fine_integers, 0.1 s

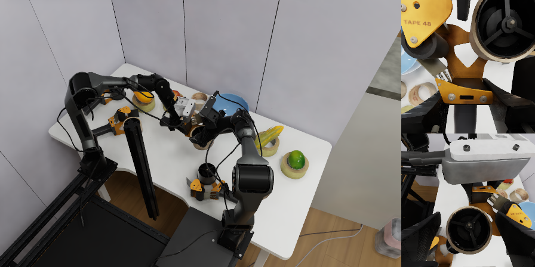R 221 -46 253, 7 74 -67, 100 -2 7, 97. L 259 33 195, 11 -42 -90, -97 -23 -1, 54. Camera -435 -399 1144, 56 30 -77, 48 -88 1
22071,-4594,25262,-17449,-17612,-8468,9684,25905,3307,19468,22134,-17565,5183,5438

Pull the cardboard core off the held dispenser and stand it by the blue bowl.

22147,-5151,23690,-17656,-17489,-8329,9722,25923,3298,19475,22135,-17563,5197,3027
